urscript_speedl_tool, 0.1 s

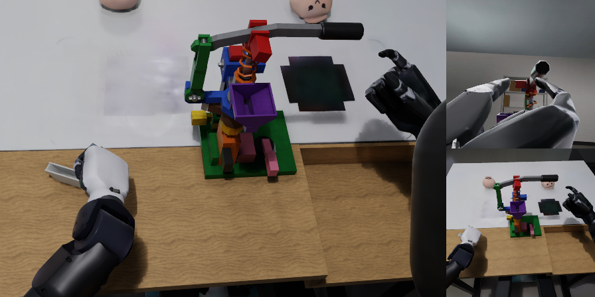R 313 536 511, -78 -61 -10, -8 -6 100, 30, tips -3 95 168, -4 143 186, -16 93 120, -33 96 122, -55 97 120. L -117 823 441, -47 87 15, 27 -2 96, 17, tips 0 114 157, 0 156 167, 8 104 106, 27 105 107, 46 109 110. Camera 849, 11 83 54, 99 -13 0

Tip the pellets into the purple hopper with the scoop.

speedl(in_tool([0.000, 0.000, 0.000, 0.00, 0.00, 0.00]), a=5) # right
rq_move(151) # right
set_thumb([0.000, 0.000, 0.000]) # right
set_index([0.000, 0.000, 0.000]) # right
set_middle([0.000, 0.000, 0.000]) # right
set_ring([0.000, 0.000, 0.000]) # right
set_little([0.000, 0.000, 0.000]) # right
speedl(in_tool([-0.014, -0.001, 0.023, 0.00, 0.00, 0.00]), a=5) # left
rq_move(255) # left
set_thumb([0.000, 0.000, 0.000]) # left
set_index([0.000, 0.000, 0.000]) # left
set_middle([0.000, 0.000, 0.000]) # left
set_ring([0.000, 0.000, 0.000]) # left
set_little([0.000, 0.000, 0.000]) # left
